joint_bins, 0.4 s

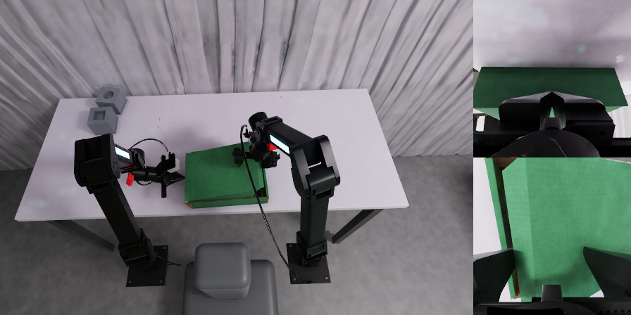R joints 19 111 72 -47 -17 18, 320 -83 111, -2 30 -95, -5 95 30, 81. L joints 13 121 53 -30 56 100, 306 172 51, 12 -84 -53, 99 13 1, 0. Camera -159 -43 1004, 50 1 -87, -1 -100 -2

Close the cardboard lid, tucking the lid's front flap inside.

135 132 129 129 143 135 211 128 128 127 128 128 128 0
